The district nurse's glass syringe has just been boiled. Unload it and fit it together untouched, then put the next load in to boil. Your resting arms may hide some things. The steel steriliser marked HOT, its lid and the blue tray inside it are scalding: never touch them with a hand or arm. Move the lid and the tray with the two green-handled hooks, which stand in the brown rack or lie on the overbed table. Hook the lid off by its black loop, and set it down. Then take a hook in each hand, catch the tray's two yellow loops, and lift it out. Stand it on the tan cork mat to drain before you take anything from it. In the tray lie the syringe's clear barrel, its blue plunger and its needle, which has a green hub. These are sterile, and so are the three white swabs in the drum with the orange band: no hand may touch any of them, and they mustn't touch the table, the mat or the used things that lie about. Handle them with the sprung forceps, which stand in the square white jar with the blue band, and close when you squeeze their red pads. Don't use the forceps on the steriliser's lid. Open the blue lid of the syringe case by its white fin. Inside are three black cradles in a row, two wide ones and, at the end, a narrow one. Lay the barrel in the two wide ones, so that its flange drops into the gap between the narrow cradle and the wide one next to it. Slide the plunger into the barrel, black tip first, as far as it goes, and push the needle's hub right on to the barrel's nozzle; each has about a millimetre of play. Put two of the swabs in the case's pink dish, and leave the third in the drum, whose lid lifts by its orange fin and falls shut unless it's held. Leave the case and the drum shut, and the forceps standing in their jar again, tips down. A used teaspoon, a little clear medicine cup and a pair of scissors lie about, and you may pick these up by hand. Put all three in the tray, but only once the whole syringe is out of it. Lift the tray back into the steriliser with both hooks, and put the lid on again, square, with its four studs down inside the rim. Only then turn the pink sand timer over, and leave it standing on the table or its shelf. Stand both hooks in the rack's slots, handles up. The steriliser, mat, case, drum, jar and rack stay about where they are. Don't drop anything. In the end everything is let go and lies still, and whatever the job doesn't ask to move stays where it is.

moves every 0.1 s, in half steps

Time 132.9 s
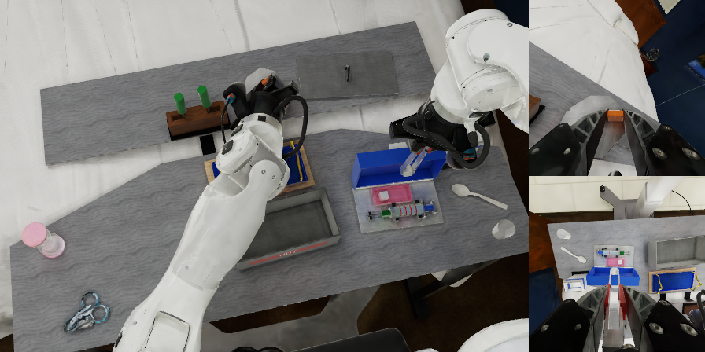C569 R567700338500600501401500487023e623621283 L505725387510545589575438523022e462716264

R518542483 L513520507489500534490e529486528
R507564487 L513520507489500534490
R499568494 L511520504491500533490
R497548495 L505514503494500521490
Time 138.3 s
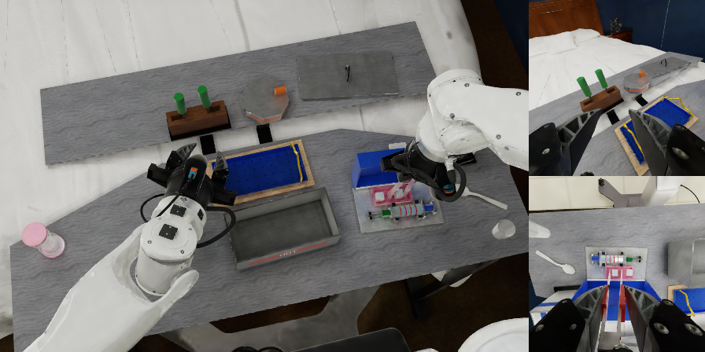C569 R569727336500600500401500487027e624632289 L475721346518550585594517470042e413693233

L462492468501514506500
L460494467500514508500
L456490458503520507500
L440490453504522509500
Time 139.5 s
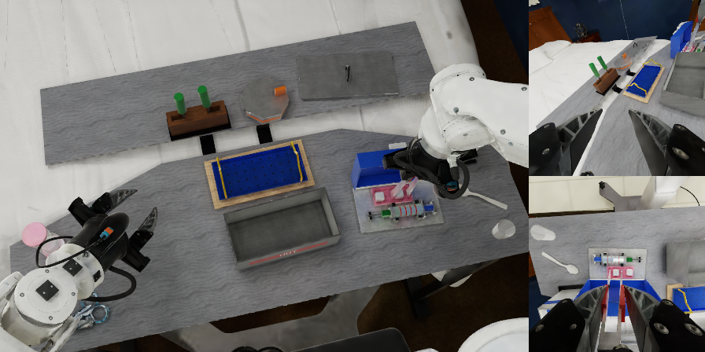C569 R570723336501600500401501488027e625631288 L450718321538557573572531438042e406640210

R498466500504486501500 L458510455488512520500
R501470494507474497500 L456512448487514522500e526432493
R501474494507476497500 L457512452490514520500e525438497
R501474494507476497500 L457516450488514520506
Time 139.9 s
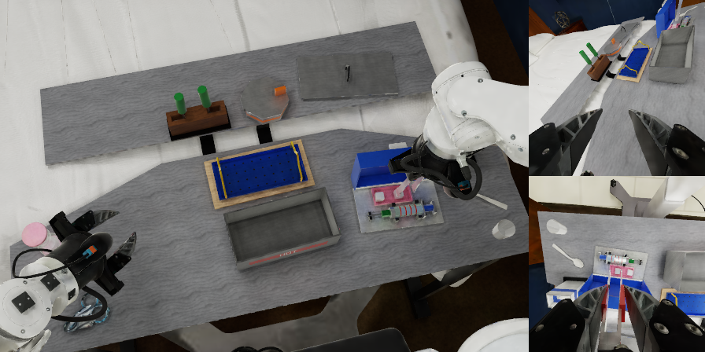C569 R571719335503600502403504475027e626630285 L443720312537566565562535430042e410628208

R503472495509472498500 L454518446488516520506
R501474494507474497500 L457516450488514518500
R503476496507476497500e512502480 L457518450486514518500
R506476499509472498500 L456518446486518518500
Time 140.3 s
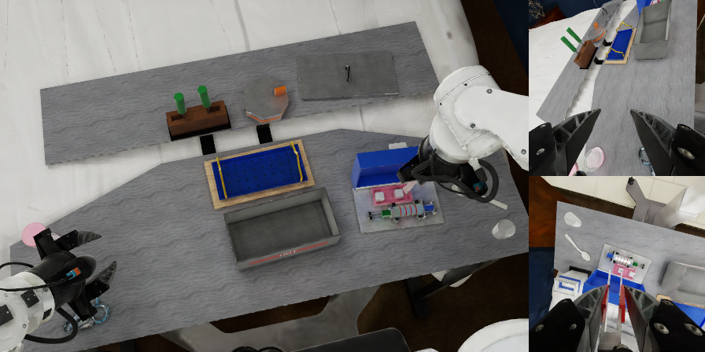C569 R572714334505600508411509456027e628629281 L434723300534578553546535419047e415620207

R507480497507476497500 L457516450489516516500
R526472501504488493500 L456516448489516516500
R547464510505498487500e456398466 L455516444486518518500
R552462517505502485500 L457516450487516516500
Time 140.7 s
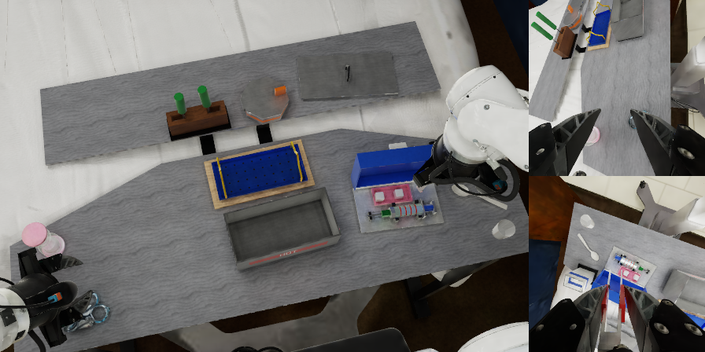C569 R578710334510599510415514450027e623615276 L426726290531586542531532411047e418615207

R554470524503506486500 L461514453487516514505
R561478529501510486500 L458516448487518514505
R567478532501514484500 L456516446487518514500
R549484539499516496500 L456516444485518513500
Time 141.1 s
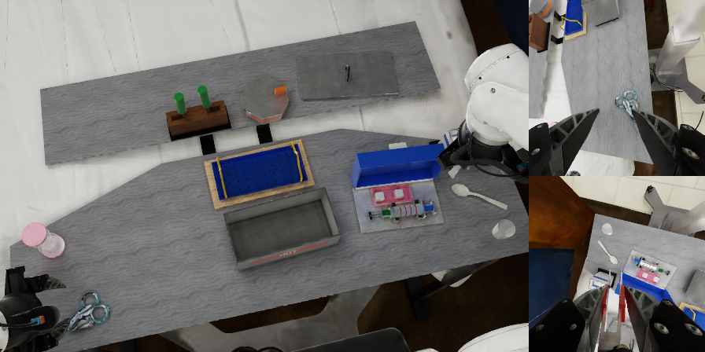C569 R590706340518598509412521457027e616607275 L418729279527592530516526405052e420613208

R532490543496516507500 L455516442483520513500
R526496540496514511500 L458514448485518511500
R527498548495516513500 L475508472503546515500
R526500561495520515500 L491504492517574518500
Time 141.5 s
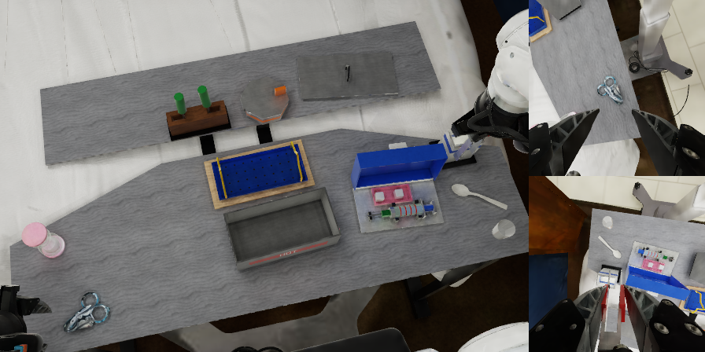C569 R595705349509599505406510467027e610604279 L412731271523595520485523404052e420612208

R520500543496514509500 L500502502514550511500
R517502538496514509500e462500535 L499500504512546509500e489526473
R515502544496516511500e457502542 L502500502514560511500e488532469
R523500548496514507500 L499498506516554511500
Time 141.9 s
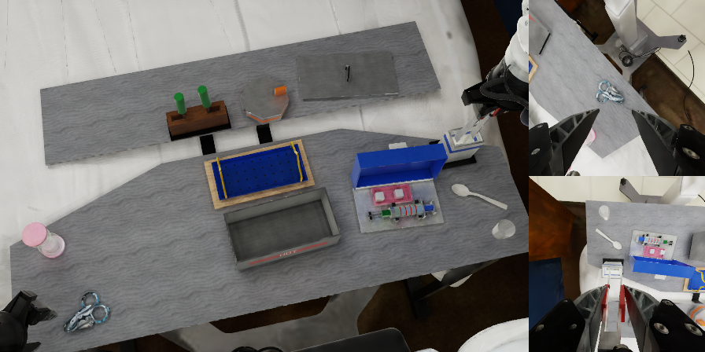C569 R598705358501600501403501478027e603605286 L412731271523595519447529421052e418618203

R509502524497506504500 L499498504518564514500
R503502505 L502500502521582517500
Re462484506 L501500506523588517500
Re451480508 L499498504523592517500
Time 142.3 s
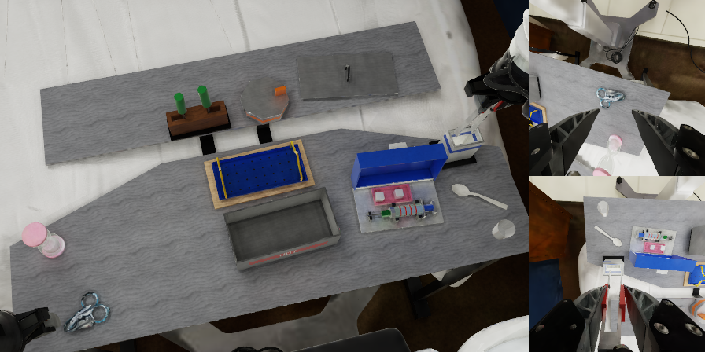C569 R599706360499600501402500479027e599605289 L412731272523595520411529466052e416624198

L500500502525596519500e498498508
L500500500525604519500e500482520
R496500499e462490508 L502502488520606521500
Re449486512 L500502490520598521500
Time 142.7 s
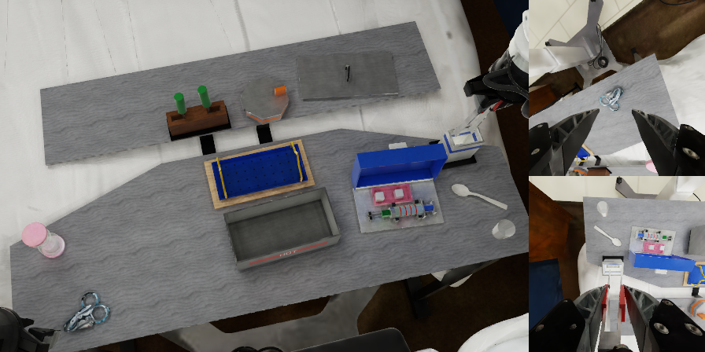C569 R598706360499600501402499479027e595603290 L412731273524595521406517530052e416623199

R504498499 L499502494518590520500
L499502496518588520500
Re457494510 L504516499510550510500
Re449492512 L506526499502512502500e490504516
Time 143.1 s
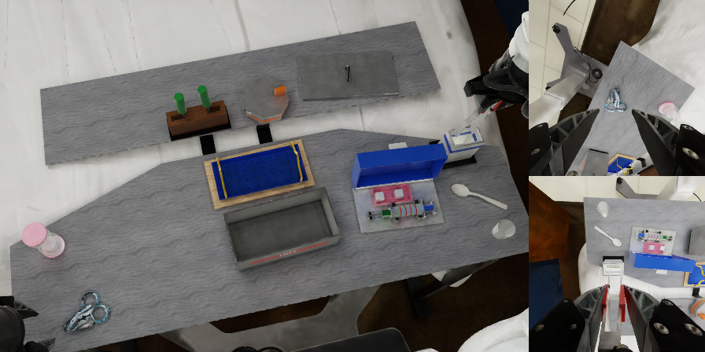C569 R599706360500600500402500479027e590602291 L412732273523595520435499576052e415623201

L508528502e490506516
L508522502
L506518501
Re455498511 L504516501
